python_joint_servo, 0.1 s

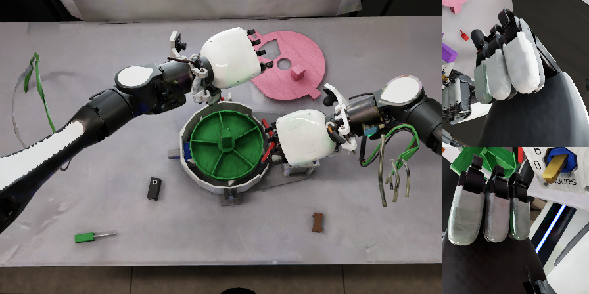R joints -24 -66 87 -103 68 -14, 413 -134 81, -17 -2 -98, 9 -100 0, 66, tips 31 116 75, 34 27 83, 25 72 2, 41 69 -11, 56 66 -23. L joints 17 -80 84 74 -22 11, 537 -9 153, -11 -35 -93, 43 -86 27, 79, tips 24 -127 76, 29 -24 86, 11 -76 7, 25 -76 -5, 41 -76 -18. Camera 149 -4 856, 33 4 -94, 1 -100 -3
right.servo_j([-0.416, -1.158, 1.520, -1.794, 1.191, -0.252])
right.gripper.move(0.066)
right.move_thumb(0.031, 0.116, 0.075)
right.move_index(0.034, 0.027, 0.083)
right.move_middle(0.025, 0.072, 0.002)
right.move_ring(0.041, 0.069, -0.011)
right.move_little(0.056, 0.066, -0.023)
left.servo_j([0.293, -1.401, 1.470, 1.296, -0.380, 0.190])
left.gripper.move(0.079)
left.move_thumb(0.024, -0.127, 0.076)
left.move_index(0.029, -0.024, 0.086)
left.move_middle(0.011, -0.076, 0.007)
left.move_ring(0.025, -0.076, -0.005)
left.move_little(0.041, -0.076, -0.018)

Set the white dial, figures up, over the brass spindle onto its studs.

right.gripper.move(0.028)
left.gripper.move(0.078)
left.move_thumb(0.024, -0.126, 0.076)
left.move_index(0.029, -0.025, 0.086)
